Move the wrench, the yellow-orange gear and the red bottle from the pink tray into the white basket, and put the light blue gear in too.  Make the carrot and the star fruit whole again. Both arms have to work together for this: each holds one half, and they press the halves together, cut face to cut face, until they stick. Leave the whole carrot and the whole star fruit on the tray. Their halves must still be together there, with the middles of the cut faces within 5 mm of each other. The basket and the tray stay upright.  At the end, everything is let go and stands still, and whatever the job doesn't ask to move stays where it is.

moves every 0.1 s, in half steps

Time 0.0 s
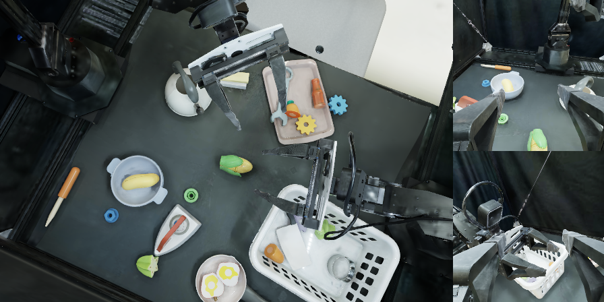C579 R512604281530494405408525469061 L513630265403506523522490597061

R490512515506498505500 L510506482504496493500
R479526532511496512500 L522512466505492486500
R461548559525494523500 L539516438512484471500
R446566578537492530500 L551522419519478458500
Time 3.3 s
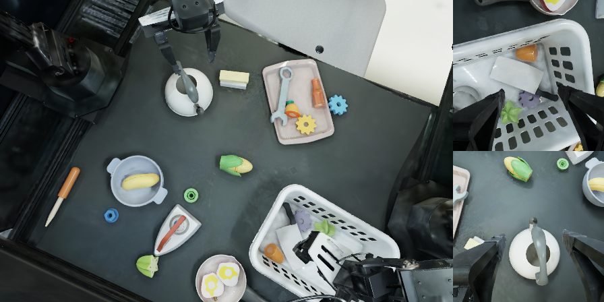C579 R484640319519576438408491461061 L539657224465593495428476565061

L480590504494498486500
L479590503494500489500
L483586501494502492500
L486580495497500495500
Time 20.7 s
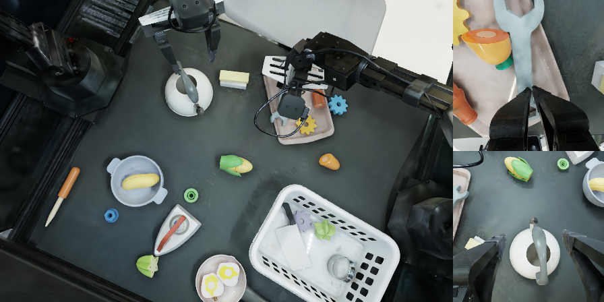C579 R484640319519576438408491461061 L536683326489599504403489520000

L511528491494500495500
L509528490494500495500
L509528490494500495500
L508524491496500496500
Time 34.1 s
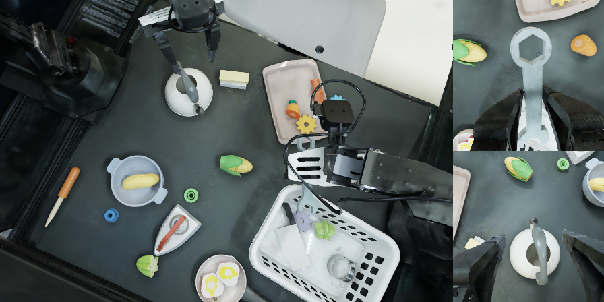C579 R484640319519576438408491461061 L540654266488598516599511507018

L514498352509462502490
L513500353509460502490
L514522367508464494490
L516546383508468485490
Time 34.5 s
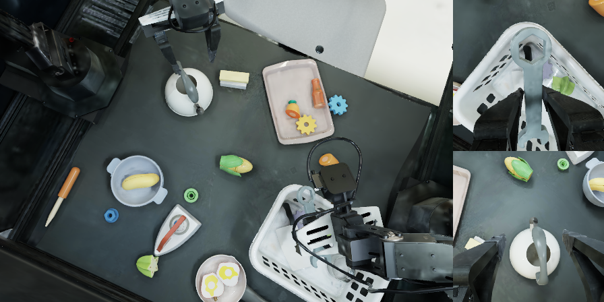C579 R484640319519576438408491461061 L542654241484597517595510529018

L514576427508480485490
L510598461505490488490
L504588490502498494490
L500568500501502499490
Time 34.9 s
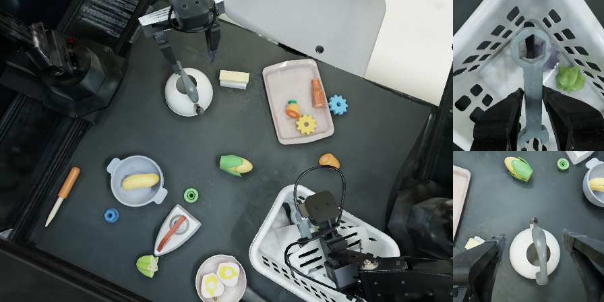C579 R484640319519576438408491461061 L542667234487597518594506534018

L503542500
L506524502
L510516501
L508512500
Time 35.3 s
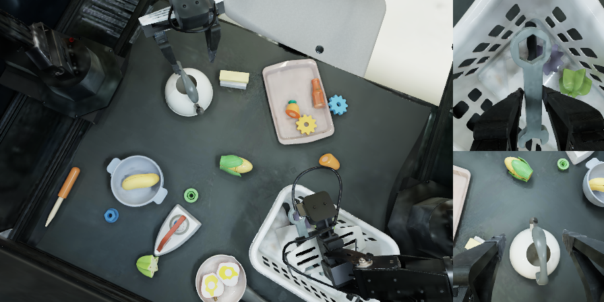C579 R484640319519576438408491461061 L541670234486597518594507534018

L509512502
L509512502
L508512500
L508512500
L508512500
L509512502
L509512502
L507508501
L507508501
L506508500
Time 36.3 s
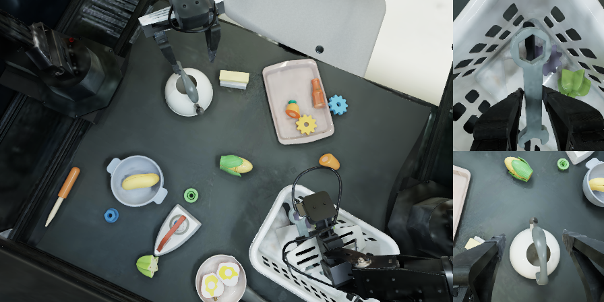C579 R484640319519576438408491461061 L542671234487597519594506534018

L504506498
L503504500
hold
hold
L503502497
L503502497
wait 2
L504516498
L504528498
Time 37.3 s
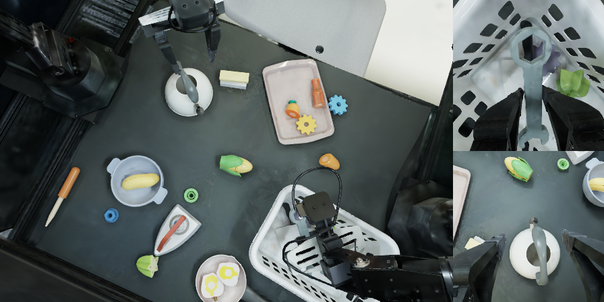C579 R484640319519576438408491461061 L543672234488597519594505533018

L503538497
L503542497499498499490
L501540499
L500536500
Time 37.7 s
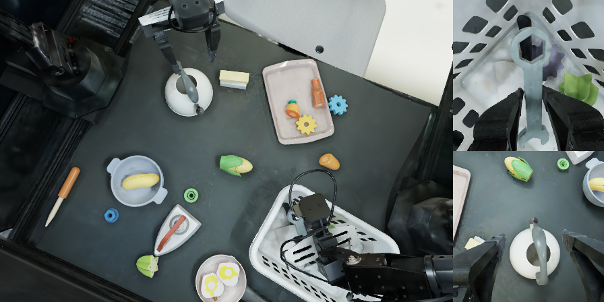C579 R484640319519576438408491461061 L543679234488598518594505534018

L500522500500500500514
L501508501500500500514
L500500500500500500511
hold
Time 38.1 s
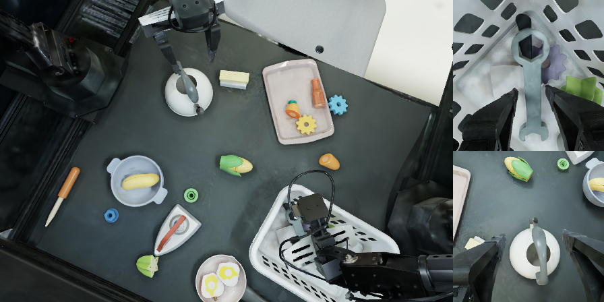C579 R484640319519576438408491461061 L543681234488598518594505534030

L493466499499500504500
L486434498499500507500
L482386502498498511500
L483356507497498513500
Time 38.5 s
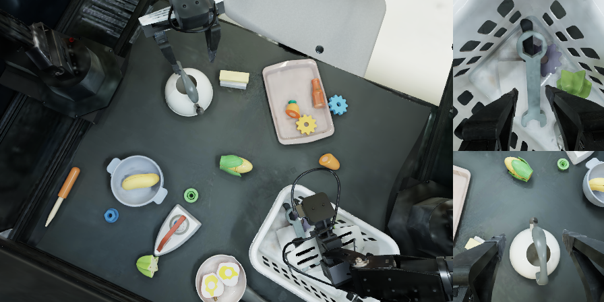C579 R484640319519576438408491461061 L543670234487597518593506535030

L488346535498488520530
L492348563500478527530
L495386608504478520518
L498420638509482508500
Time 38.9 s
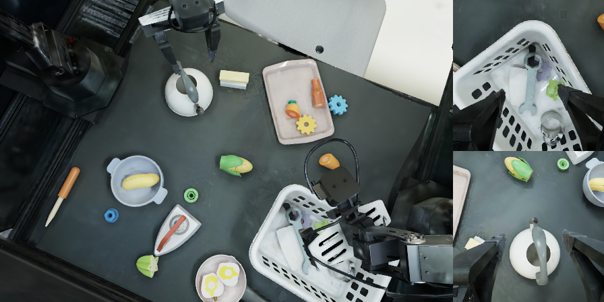C579 R484640319519576438408491461061 L543649246476595517586513549060

L503460656508482491500
L505482660507478483500
L504506658502472477500
L503520656497466473500
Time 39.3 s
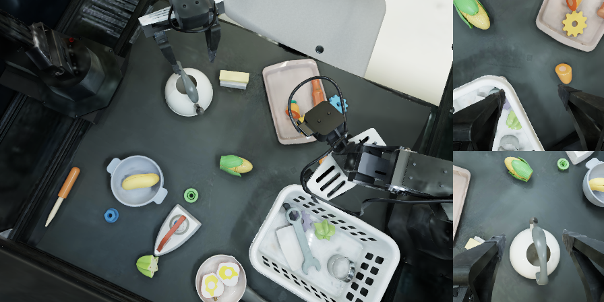C579 R484640319519576438408491461061 L545648273486598517576500565060

L504544648489460474500
L505562639483458474500
L504582619479462476500
L503590605476466479500
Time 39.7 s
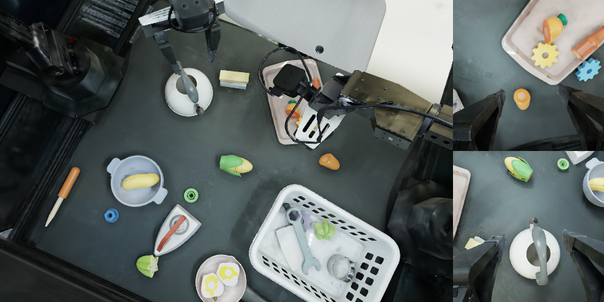C579 R484640319519576438408491461061 L547662296502600504554496584060

L500574575481476488500
L497554554487486494500
L493524532494494500500
L490502518
